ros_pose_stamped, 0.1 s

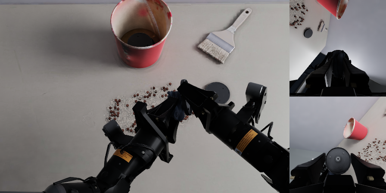R 251 -95 268, 72 67 -19, 5 -33 -94, 74. L 227 -61 263, 82 -56 -13, 37 33 87, 25. Camera -2 -8 850, 40 1 -92, 0 -100 -1
right_pose: {position: {x: 0.2512, y: -0.0954, z: 0.2678}, orientation: {x: -0.744, y: 0.207, z: -0.333, w: 0.541}}
right_gripper: {position: 0.0737}
left_pose: {position: {x: 0.2272, y: -0.0606, z: 0.2628}, orientation: {x: 0.556, y: 0.507, z: 0.153, w: 0.641}}
left_gripper: {position: 0.0252}

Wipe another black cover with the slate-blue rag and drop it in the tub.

right_pose: {position: {x: 0.2556, y: -0.0983, z: 0.2651}, orientation: {x: -0.749, y: 0.215, z: -0.334, w: 0.531}}
right_gripper: {position: 0.0321}
left_pose: {position: {x: 0.2049, y: -0.0414, z: 0.2597}, orientation: {x: 0.564, y: 0.499, z: 0.151, w: 0.641}}
left_gripper: {position: 0.0000}
